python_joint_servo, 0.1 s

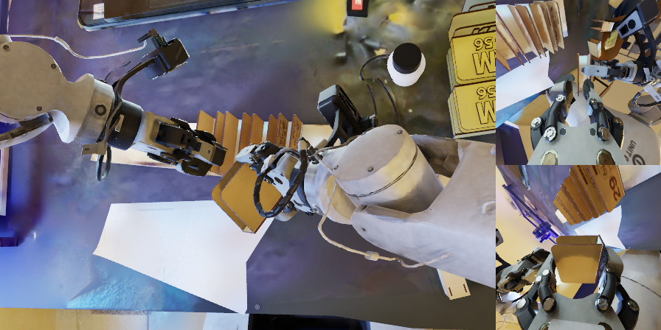R joints 37 -37 -47 -130 117 18 -5, 315 -42 189, 17 68 -71, -65 -47 -60, 80. L joints 141 59 -134 -102 -82 3 -44, 341 13 233, -22 -65 -73, -10 -73 68, 16. Camera 235 -201 859, 14 25 -96, -1 -97 -26
right.servo_j([0.647, -0.643, -0.825, -2.262, 2.037, 0.319, -0.082])
right.gripper.move(0.080)
left.servo_j([2.462, 1.032, -2.342, -1.781, -1.437, 0.056, -0.774])
left.gripper.move(0.016)

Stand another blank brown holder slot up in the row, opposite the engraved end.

right.gripper.move(0.040)
left.servo_j([2.462, 1.032, -2.339, -1.812, -1.435, 0.059, -0.742])
